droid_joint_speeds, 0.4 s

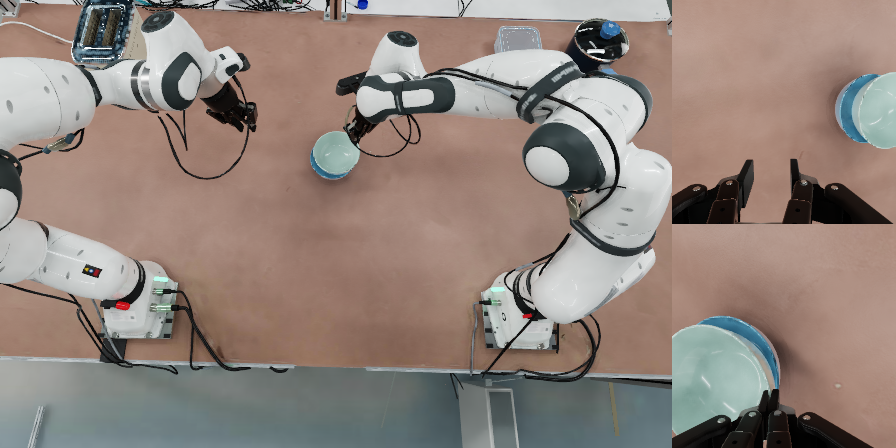R joints 31 28 11 -110 19 137 -8, 433 -64 98, -17 23 -96, 57 -77 -29, 4. L joints -18 -5 -14 -139 -25 137 -4, 405 233 201, -4 -29 -96, -15 -94 29, 36. Camera -155 -12 1124, 30 0 -95, 3 -100 1

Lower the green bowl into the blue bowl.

[0.00, 0.05, 0.01, 0.00, 0.00, 0.05, -0.02, 1.00, 0.00, 0.00, 0.00, 0.00, 0.00, 0.00, 0.00, 0.60]
